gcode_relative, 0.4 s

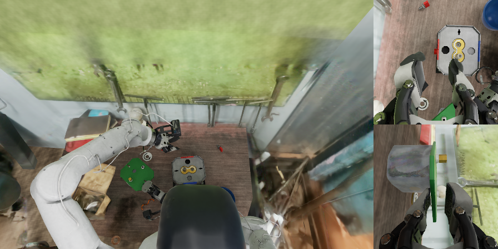R 342 208 88, 52 86 -2, 1 2 100, 21. L 492 53 272, 12 -70 -70, -98 -17 0, 33. Camera 78 20 1211, 49 -1 -87, 1 -100 2

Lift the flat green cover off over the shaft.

T1 G91 G1 X-13.1 Y-40.3 Z25.8 A0.3 B4.2 C0.5 S58.1
T2 G91 G1 X0.0 Y0.0 Z0.0 A0.0 B0.0 C0.0 S34.0
